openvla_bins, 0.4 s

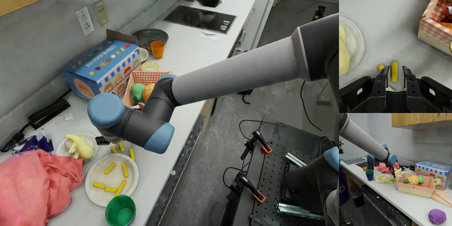R -182 93 658, -15 35 92, 90 -35 28, 22. Camera 631, 0 -63 -77

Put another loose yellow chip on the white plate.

123 136 150 128 128 128 67
